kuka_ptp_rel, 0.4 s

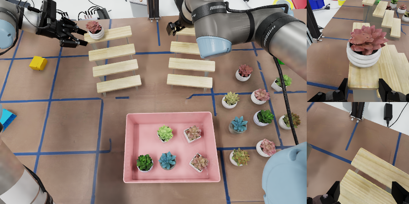R joints 100 -65 88 -140 -91 -12, 719 -115 232, 44 6 -89, 35 -93 11, 83. L joints -71 -126 -79 -76 41 105, 744 283 177, 13 -76 -64, -98 -17 0, 51. Camera 165 -18 802, 41 3 -91, -1 -100 -4

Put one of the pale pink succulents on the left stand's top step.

R: PTP_REL {A1 -8.40, A2 -3.98, A3 10.88, A4 -5.50, A5 0.64, A6 2.40}
R: GRIP(83.8)
L: GRIP(11.3)
